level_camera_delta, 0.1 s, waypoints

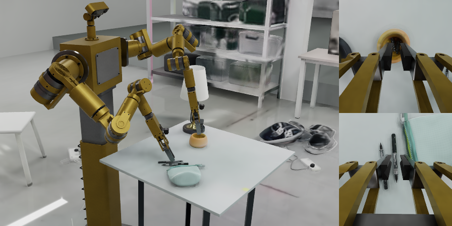R 10 816 1621, 46 89 -7, 0 -8 -100, 19. L 157 778 1855, 19 98 -7, -7 -6 -100, 16. Camera 862, 0 34 94, 100 0 0

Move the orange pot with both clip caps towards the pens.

R499471496499500501537 L499482500500501499529
